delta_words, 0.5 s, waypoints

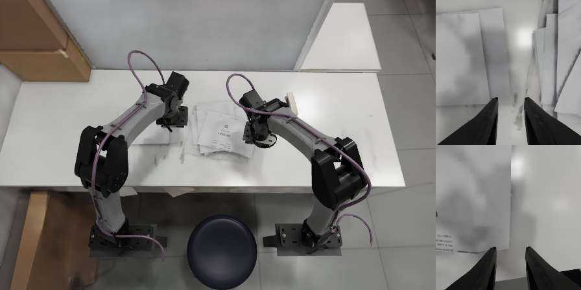R 149 864 345, 2 100 7, 98 0 -21, 28. L -138 860 414, 2 99 16, 100 -2 -3, 26. Camera 952, 1 93 36, 100 -1 0

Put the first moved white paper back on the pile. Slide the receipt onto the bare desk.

R left 2 down 2 tipnear 1 close 1 L left 7 down 22 away 6 tipaway 1 ccw 2 tipleft 2 open 1
